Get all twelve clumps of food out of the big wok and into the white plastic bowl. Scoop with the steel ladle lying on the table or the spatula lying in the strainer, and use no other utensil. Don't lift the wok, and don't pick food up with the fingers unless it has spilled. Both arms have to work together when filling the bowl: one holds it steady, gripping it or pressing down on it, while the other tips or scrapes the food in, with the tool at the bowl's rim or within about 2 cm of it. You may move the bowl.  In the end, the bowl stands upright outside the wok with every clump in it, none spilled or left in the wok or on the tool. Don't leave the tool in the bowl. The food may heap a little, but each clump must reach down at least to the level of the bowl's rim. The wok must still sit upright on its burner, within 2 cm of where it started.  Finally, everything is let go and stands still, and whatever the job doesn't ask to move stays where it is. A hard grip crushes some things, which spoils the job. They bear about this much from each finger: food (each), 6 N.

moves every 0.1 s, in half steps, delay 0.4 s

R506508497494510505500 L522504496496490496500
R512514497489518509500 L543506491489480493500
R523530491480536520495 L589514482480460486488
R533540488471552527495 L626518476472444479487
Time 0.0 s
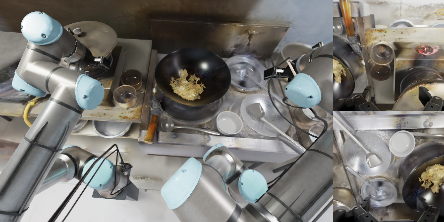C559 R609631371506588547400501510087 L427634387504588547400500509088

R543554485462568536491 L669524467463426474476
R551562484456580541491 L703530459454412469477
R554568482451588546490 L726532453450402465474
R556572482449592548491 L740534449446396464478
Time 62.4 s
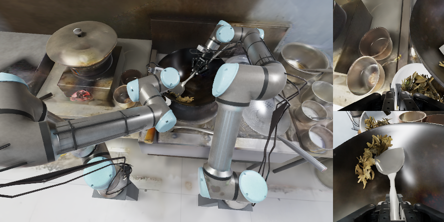C559 R543703437454576455447517583016 L475689396465585539593536504006

hold
hold
hold
hold
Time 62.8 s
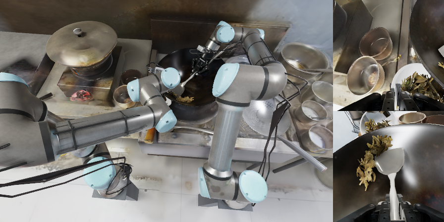C559 R543702436453575454448518584016 L475689396465585539593536505006

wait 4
R498498498
R498496498
R486490485492504503490
R475484473485506506490
R475484475485506506490
R479488478488504503490
R487492487492502501490
R493498493
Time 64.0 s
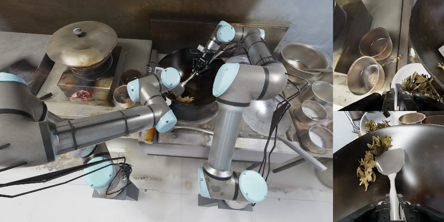C559 R543702436452575454448519584016 L475689396465585539593536504006

R496498496
R498500496
hold
hold
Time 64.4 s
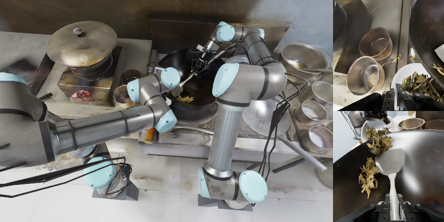C559 R540700433450572451450522584016 L475689396465585539593536504006

hold
hold
R489494487494502505490
R475486477489502509490
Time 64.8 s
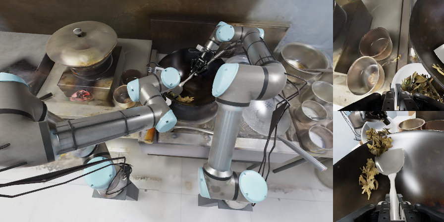C559 R540700433450571451450523583016 L475689396465585539593536504006

R470474467485504510490
R466466464481504510490
R466458464483504510490
R466450466485504510490
R460432468499502494490
R456416469512500479490
R446396466527498455490
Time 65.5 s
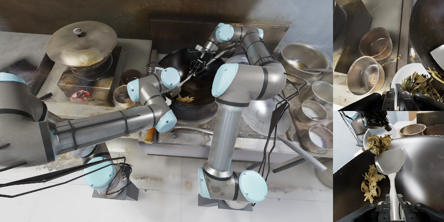C559 R537698429447566447450526583016 L475689396465585539593536504006

R438382463539498437490
R429372462548496424490
R423364460551496418490
R415362457555494415490
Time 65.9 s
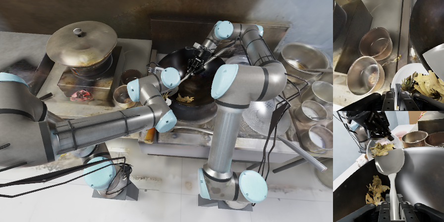C559 R533692426446564445451529582016 L475689396465585539593536504006

R406360454557494415490
R404368454557494417490
R402374452557492419490
R415396457551494430490
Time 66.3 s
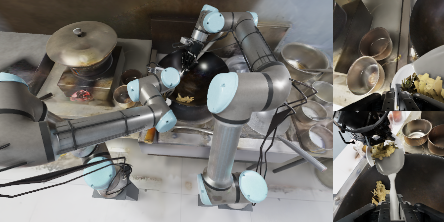C559 R524677420472586458458528586016 L475689396465585539593536504006

R428414464544494441490
R456432481532496458490
R481446494521498474490
R507452509513498487490
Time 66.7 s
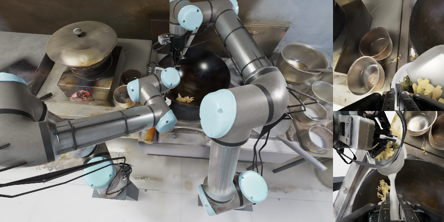C559 R513662414506597478464523590016 L475689396465585539593536504006

R526456521506500495490
R553458538498500504490
R574460554493502511490
R596470566490502519490
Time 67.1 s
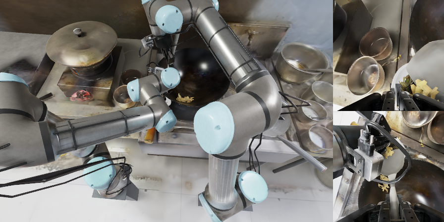C559 R506653411526596492466517592016 L475689396465585539593536504006

R609482572487502526490
R604492567489502525490
R593498558490502523490
R565500541494502517490
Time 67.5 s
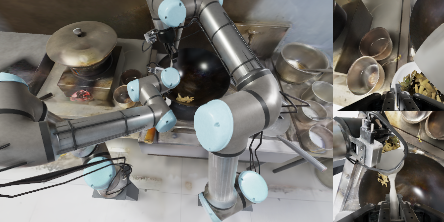C559 R511648415526596493466516592016 L475689396465585539593536504005

R541500528497500510490
R524500515499500506490
R513498509
R507498505
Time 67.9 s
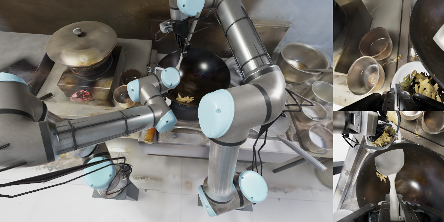C559 R523647423517598488465518592016 L475689396465585539593536504005

R504498504
R502498504
hold
hold
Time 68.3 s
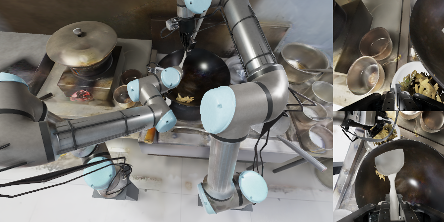C559 R527647425513598486464518592016 L475689396465585539593536504005

hold
hold
hold
hold
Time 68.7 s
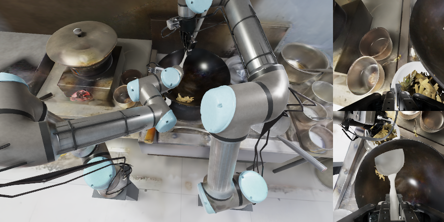C559 R527647425513598486464517592016 L475689396465585539593536504005

R522510498492510497490 L494504503500502496495
R546520495485520496490 L489510507499504492495
R591538490471538491490 L483514512499506488495
R629552488460554488490 L479516514498508484495
R665566482450570485490 L478518517498508482495
R688574475442580484490 L478520517500508480495
R704580469438586483490 L478518519500510480495
R711580462436590481490 L476518519502510482495
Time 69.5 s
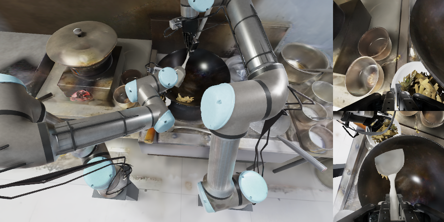C559 R532649425513597480472523593016 L474690396468586539594534503005

R693592459440582483490 L476516521504512481495
R672604453446574484490 L476514521508512483495
R620614455460552488490 L476512523508512483495
R575624453473534493490 L476512523510512483495
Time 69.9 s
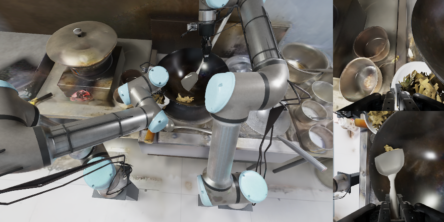C559 R554658423509589455503545589016 L472693398476589540596526499005

R536612458484518500490 L477510525510512483495
R508598461491510505490 L475510525510512485495
R483580454498520516490 L475508525510512485495
R464566446503532526490 L475508525510512485495
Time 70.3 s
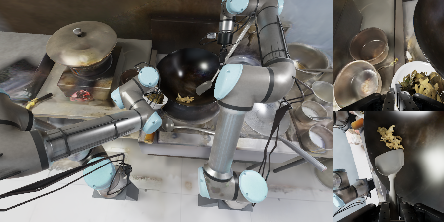C559 R575670418498576436532562572016 L469695401485589543598519495005

R447560441508544531490 L475506525508512485495
R437554439510554535490 L477506525508512485495
R427548440514562533490 L477506527506512485495
R421542440515568528490 L479506528507512487495
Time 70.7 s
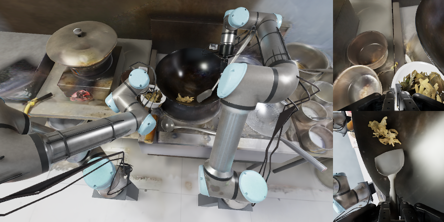C559 R577683413491573432536566566016 L466696404493588547599513491005

R415532443516574520490 L481504528505512489495
R411526445514578515490 L481504530505512491495
R409528460516574516490 L483504530503512492495
R411532474519566522490 L485502528503512494495
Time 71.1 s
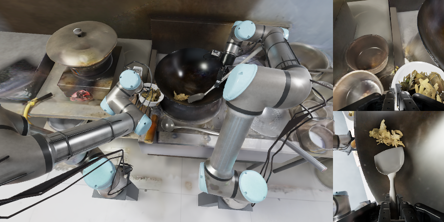C559 R570690406468573439540569561016 L464696407501586550599507486005

R430538508525534527490 L488502521504508496495
R454542537532504531490 L492500515502506496495
R473538563536474530490 L497498508
R487536582539452526490 L498498504
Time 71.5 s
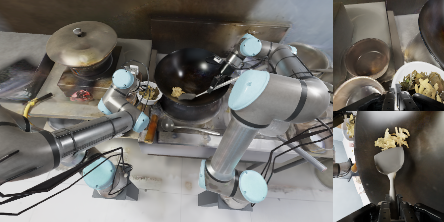C559 R559694400446573458552568551016 L462697411507585552598503481005

R490530592541440524490
R487524598543434521490
R483520597545432521490
R476516595545432521490
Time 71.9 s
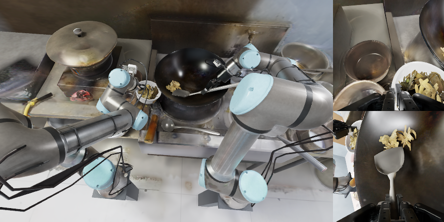C559 R553698403435570470548568556016 L460697413510585552598502478005

R473514583543438521490
R472510574538446520490
R477506551528462515490
R485504532517476510490
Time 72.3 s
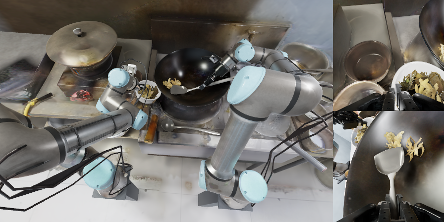C559 R552701415437570466524560577016 L460697413511585552598501478005

R490502517511486505490
R495502507504492504490
R496500502
hold
